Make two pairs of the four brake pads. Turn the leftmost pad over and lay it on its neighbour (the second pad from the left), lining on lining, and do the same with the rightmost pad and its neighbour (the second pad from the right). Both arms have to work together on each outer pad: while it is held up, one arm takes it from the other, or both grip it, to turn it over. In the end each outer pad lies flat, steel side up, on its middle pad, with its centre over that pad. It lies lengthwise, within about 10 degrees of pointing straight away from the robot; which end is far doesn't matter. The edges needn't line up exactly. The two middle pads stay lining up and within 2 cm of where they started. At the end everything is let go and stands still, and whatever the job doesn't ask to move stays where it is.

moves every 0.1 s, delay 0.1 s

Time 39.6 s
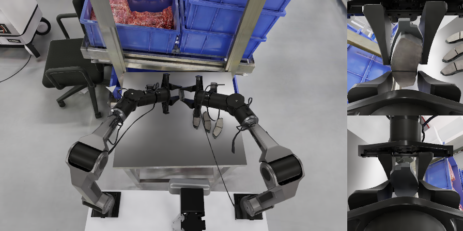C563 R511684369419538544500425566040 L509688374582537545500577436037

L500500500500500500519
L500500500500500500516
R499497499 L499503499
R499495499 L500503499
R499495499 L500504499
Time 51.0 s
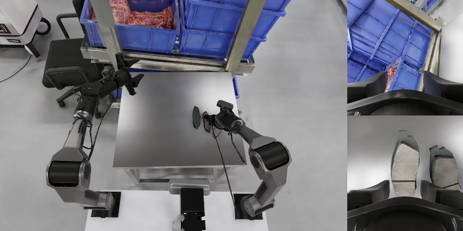C563 R561742363512594531407499538048 L469664386563522575523586455055

R500508501
R500500500
R500500500
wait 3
R500500499
R500500499500500500460
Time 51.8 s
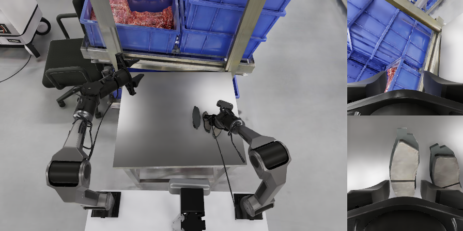C563 R561742364512594533407499538048 L469664386563522575523586455055

R500500499500500500460
R500500500500500500463
R500500500500500500463
R500500500500500500463
hold
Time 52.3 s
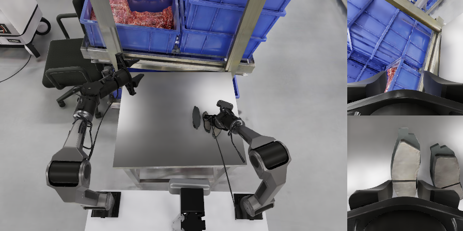C563 R561742364512594532407499538038 L469664386563522575523586455055

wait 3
R500495500
R500491500
R496481500500501503490
R493470501500502506490
R485462504500503513490
R478455508502504518490
R472454510502505523490
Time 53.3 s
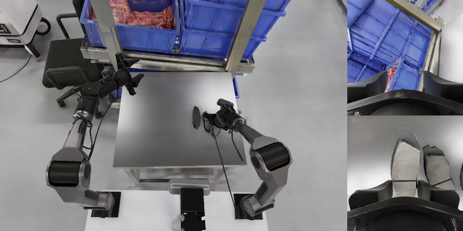C563 R557736363505596527409493541038 L469664386563522575523586455055

R469455509502506525490
R468456509502506526490
R467455509503507527490
R466454510503507528490
R465452510503507528490
